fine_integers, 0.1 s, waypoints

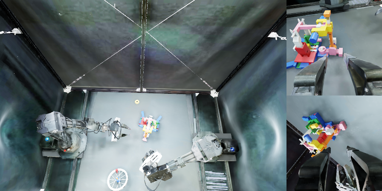R -59 -58 153, 62 -3 -78, -59 64 -49, 26. L 68 71 126, -7 -95 -32, -99 9 -7, 30. Camera -202 5 1269, 43 -2 -90, 2 -100 3
-5922,-5806,15294,-10522,22871,-3970,2638,6753,7089,12607,13353,-15414,10390,2978

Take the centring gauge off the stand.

-4583,-5745,17010,-8630,24163,-3398,2780,774,8484,12544,13722,-16799,9493,3010
